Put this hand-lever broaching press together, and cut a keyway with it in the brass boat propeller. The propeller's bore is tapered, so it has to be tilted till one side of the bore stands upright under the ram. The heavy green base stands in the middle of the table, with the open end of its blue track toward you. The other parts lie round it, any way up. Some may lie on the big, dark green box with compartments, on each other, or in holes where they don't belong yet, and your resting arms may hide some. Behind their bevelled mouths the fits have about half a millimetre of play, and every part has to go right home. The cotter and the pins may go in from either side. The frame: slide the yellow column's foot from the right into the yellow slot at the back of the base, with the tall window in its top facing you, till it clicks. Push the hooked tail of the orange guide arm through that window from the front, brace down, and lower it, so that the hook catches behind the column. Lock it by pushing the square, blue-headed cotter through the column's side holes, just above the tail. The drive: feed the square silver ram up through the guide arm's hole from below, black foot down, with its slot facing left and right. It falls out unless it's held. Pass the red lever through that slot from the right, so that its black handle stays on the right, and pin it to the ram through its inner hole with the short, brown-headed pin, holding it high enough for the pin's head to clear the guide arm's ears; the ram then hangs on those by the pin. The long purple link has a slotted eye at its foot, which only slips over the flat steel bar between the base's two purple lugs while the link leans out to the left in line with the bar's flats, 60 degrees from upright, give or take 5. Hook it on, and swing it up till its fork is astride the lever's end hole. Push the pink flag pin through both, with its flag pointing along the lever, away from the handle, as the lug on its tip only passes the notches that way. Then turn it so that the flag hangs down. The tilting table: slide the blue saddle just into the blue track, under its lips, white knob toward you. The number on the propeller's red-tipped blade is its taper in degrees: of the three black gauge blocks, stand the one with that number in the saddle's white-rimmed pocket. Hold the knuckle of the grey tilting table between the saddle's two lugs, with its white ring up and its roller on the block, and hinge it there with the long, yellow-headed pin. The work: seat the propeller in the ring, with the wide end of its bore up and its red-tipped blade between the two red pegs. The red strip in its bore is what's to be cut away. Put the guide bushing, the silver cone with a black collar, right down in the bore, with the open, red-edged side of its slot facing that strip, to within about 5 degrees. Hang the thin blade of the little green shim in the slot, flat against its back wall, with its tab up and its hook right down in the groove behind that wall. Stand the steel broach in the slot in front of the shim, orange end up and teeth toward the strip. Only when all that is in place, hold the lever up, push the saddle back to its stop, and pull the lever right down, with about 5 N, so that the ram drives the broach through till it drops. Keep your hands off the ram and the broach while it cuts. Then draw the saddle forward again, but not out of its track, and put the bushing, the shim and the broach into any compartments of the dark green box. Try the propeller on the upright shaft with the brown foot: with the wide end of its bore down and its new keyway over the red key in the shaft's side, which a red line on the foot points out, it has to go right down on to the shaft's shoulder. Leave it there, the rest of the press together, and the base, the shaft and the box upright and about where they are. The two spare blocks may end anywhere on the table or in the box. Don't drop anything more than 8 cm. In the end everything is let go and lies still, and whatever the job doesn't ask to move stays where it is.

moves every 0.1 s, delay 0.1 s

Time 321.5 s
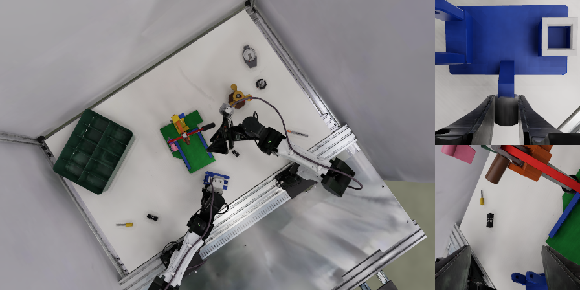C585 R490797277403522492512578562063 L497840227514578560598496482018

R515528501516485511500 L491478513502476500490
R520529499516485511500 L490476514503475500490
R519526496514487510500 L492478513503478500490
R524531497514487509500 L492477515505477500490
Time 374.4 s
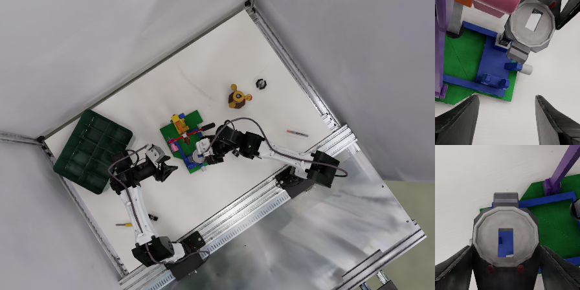C585 R480813264419549467466507594058 L458806255578545544561465429047

R492511494501487506490
R494508494500489506490
R495509495499491505490
R498512495498492504490
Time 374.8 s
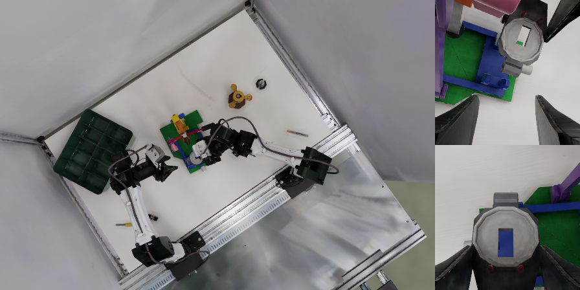C585 R478817263422549461457505590058 L458806255578545544561465429047

R500512495498493503490
R499512496498494503490
R499513496498495503490
R498515496498496503490
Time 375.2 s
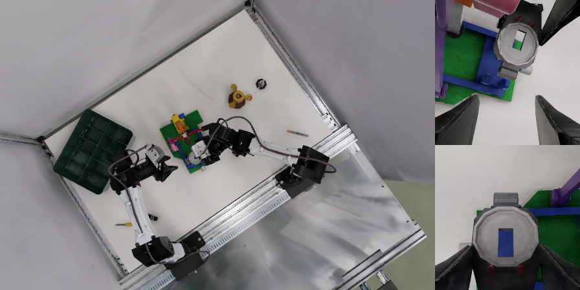C585 R477819263422547459455503589058 L458806255578545544561465429047

R498515497498496503490
R500512497498496503490
R500508497498496503490
R502506496497496502490
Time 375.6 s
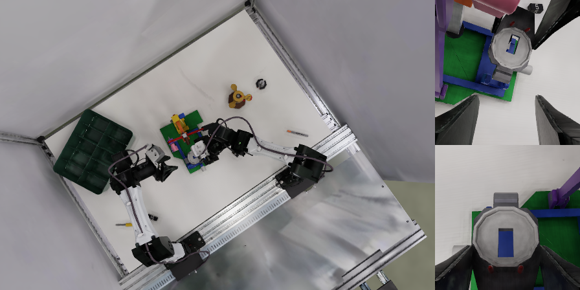C585 R476821263421547459455502589058 L458806255578545544561465429047

R503506496497496502490
R503507496497496501490
R503507495497496501490
R503507495497497500490
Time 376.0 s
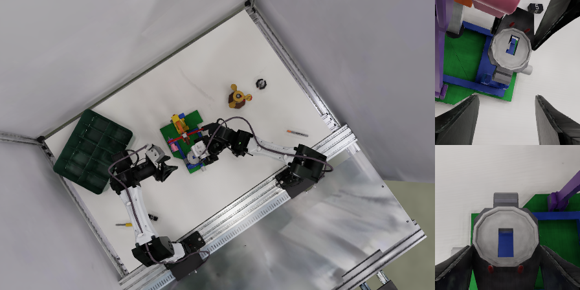C585 R475821263421545458454501589058 L458806255578545544561465429047

R503504496498498500490
R501501498
hold
hold
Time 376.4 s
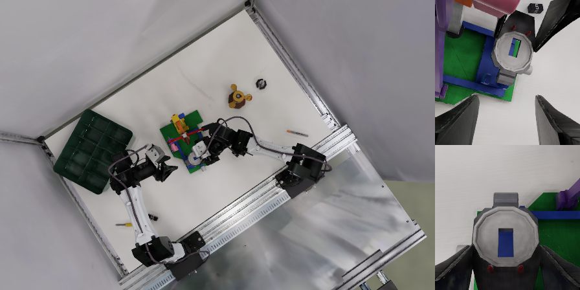C585 R476823262422544455452503588058 L458806255578545544561465429047

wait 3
R500501502
R500501503501502499490
R500504504
R500507504
R500507504
R500510504
R500510503
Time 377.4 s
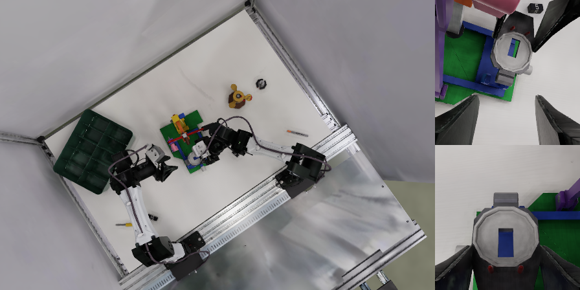C585 R476824262422544455452504588058 L458806255578545544561465429047

R500511503
R500511502
R499508503
R498504503
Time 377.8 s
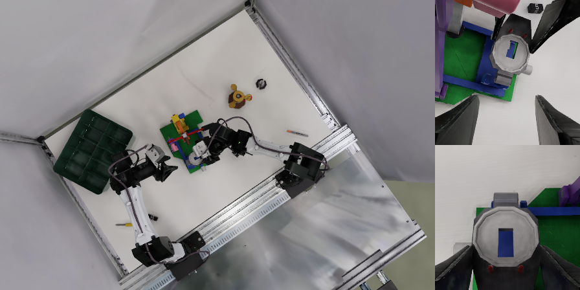C585 R477827262423545455452504588058 L458806255578545544561465429047

R498502504
R499501503
R499501503
R499502503
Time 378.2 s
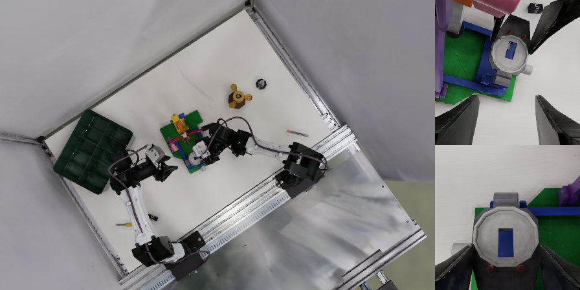C585 R476827262422544455452504588058 L458806255578545544561465429047

R500502503
R500502503
R500502501
hold
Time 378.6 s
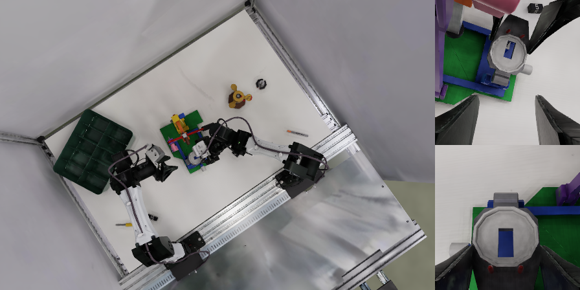C585 R476827263422545456453503588058 L458806255578545544561465429047

hold
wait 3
R500502499
R500504499
R500506499500499500490
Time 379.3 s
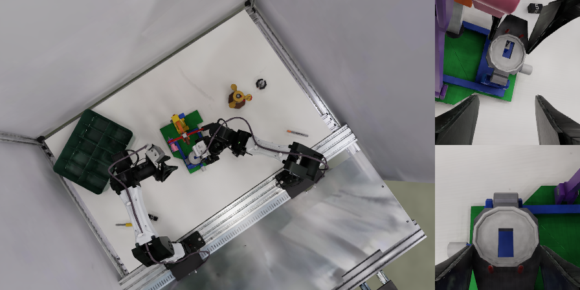C585 R476828263422545457453503588058 L458806255578545544561465429047

R500507500
R500507500
R500509500
R501509500
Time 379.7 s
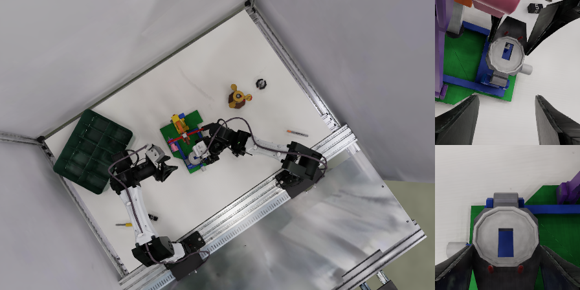C585 R476829263422544456452502588058 L458806255578545544561465429047

R501511501
R501509501
R499504500
hold
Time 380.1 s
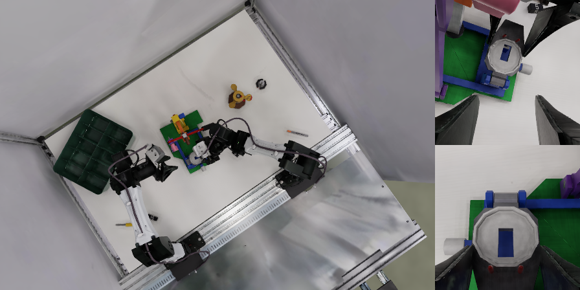C585 R477833263422545456453503588058 L458806255578545544561465429047

hold
R499498501
R499498501
R499498501
hold
R499498500
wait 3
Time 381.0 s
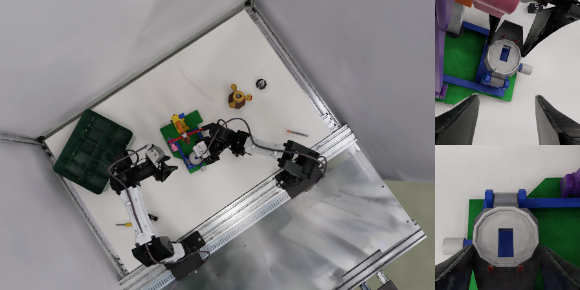C585 R476833263422545456453503588058 L458806255578545544561465429047

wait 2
R499499499
R498498498500499500490
R498498498
R498498499
R498498499
R498498499
R498498499
R498498499
R498498499
R498498499
R498498499
R498498499
R499498499
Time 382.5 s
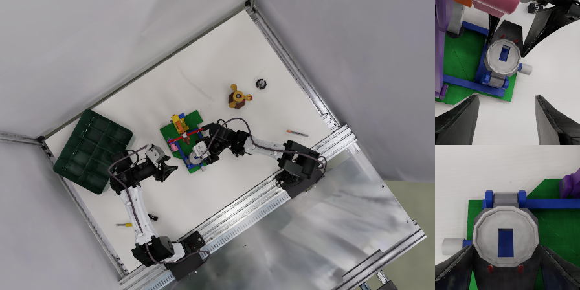C585 R476833263422545456452503588058 L458806255578545544561465429047

R499499499
R500499498
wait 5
L491505494495494502500
L482510487489489504500
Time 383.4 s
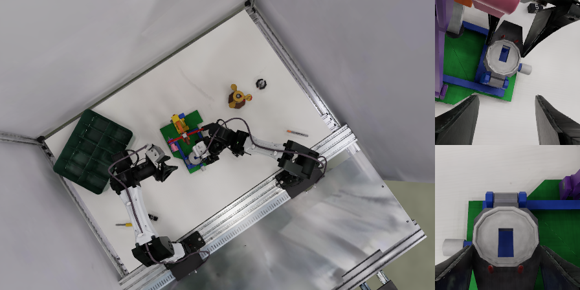C585 R476832263422545456452503588058 L458806255578545544561464429047

L475515481485484506500
L470513479484481509500
L468510479485479510500
L469509480485479511500
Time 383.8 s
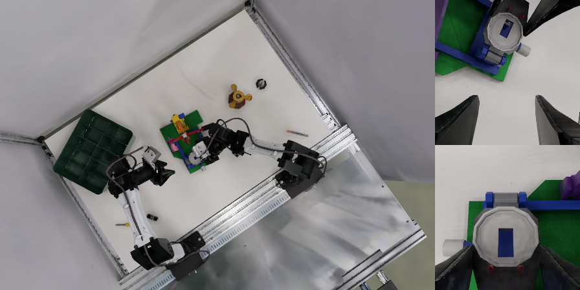C585 R476832263422545456452503588058 L454811249572553545569455444047

L469510481485478510500
L468512480485477510500
L469512480485477510500
L469511479486476510500
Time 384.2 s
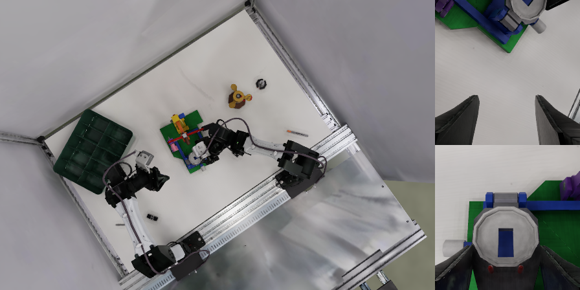C585 R476832263422545456452503588058 L447814243559565547580451466047

L469510479487476511500
L469510479487475510500
L468510479487474510500
L468509479488474510500
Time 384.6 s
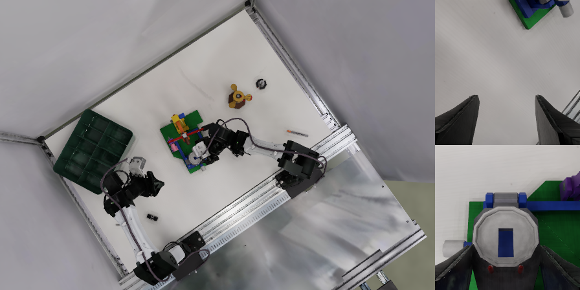C585 R476832263422545456452503588058 L441818237545575547588452492047

L469510478488474510500
L470509478489474511500
L470508478490473511500
L470508478490473511500
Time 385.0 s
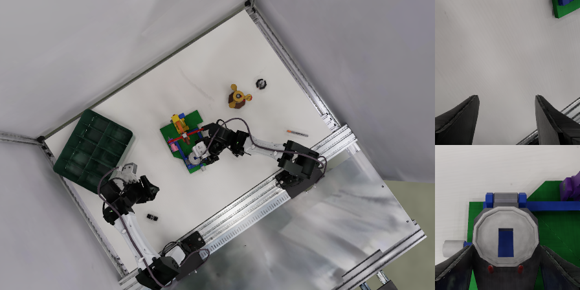C585 R476832263422545456452503588058 L435822230531584545589457518047

L469507477491472511500
L469507477491472511500
L470508477491472511500
L470507477492472512500
